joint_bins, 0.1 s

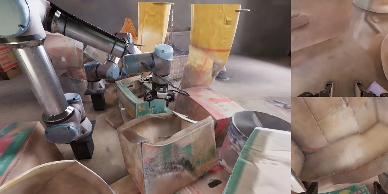R joints -81 -88 -120 -61 101 -75, 448 -260 361, 1 20 -98, -100 9 1, 88. L joints -20 -155 -132 49 110 152, 199 692 15, -16 57 -80, 96 26 0, 40. Camera 328 -871 803, 7 85 -53, 100 -9 0

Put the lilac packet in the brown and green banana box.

128 128 128 128 128 128 255 129 131 126 123 124 128 117
